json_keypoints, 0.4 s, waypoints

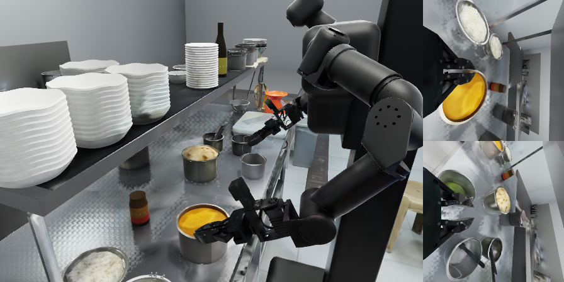R 284 -178 129, 71 39 -58, 41 -90 -11, 31. L 259 502 123, 87 4 -49, 5 -100 1, 8. Camera -6 1089 701, 33 -85 -40, -93 -36 0
{"right": {"points": [198.6, -225.6, 199.2, 273.3, -155.2, 131.9, 294.5, -201.5, 126.5]}, "left": {"points": [154.2, 497.5, 181.6, 259.6, 488.2, 123.3, 258.3, 515.7, 123.1]}}

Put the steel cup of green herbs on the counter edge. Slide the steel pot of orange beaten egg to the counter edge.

{"right": {"points": [216.2, -245.6, 220.4, 294.4, -192.6, 142.0, 302.6, -243.2, 133.2]}, "left": {"points": [150.2, 499.2, 178.6, 254.4, 494.8, 118.3, 253.2, 514.7, 118.1]}}
